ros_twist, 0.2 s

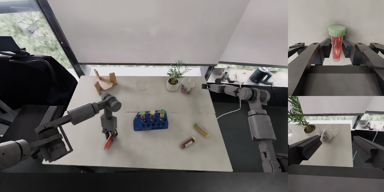R 748 -439 212, 74 2 -67, 0 -100 -4, 74. L 446 252 23, -28 11 -95, -38 -92 0, 26. Base. Camera 108 0 945, 60 2 -80, 0 -100 -2

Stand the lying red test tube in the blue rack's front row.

right_twist: {linear: {x: 0.000, y: 0.000, z: 0.000}, angular: {x: 0.00, y: 0.00, z: 0.00}}
right_gripper: {position: 0.074}
left_twist: {linear: {x: 0.022, y: -0.034, z: 0.028}, angular: {x: -0.06, y: -0.14, z: 0.00}}
left_gripper: {position: 0.013}
cmd_vel: {linear: {x: 0.000, y: 0.000}, angular: {z: 0.00}}
